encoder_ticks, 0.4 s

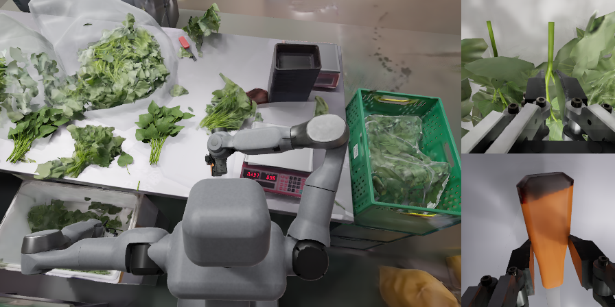R joints -128 -75 93 104 -3 9 -55, 422 74 29, 22 14 -96, -19 98 10, 35. L joints 57 -10 40 -75 23 -4 19, 139 652 -347, 4 17 -98, -97 25 0, 11. Camera -86 -6 1095, 47 1 -88, 2 -100 0
597,1191,3109,3237,2016,2156,1419,35,2692,1937,2507,1200,2306,1998,2259,11

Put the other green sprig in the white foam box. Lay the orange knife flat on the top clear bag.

583,1197,3125,3237,2005,2158,1401,29,2711,1902,2479,1242,2327,1985,2257,5
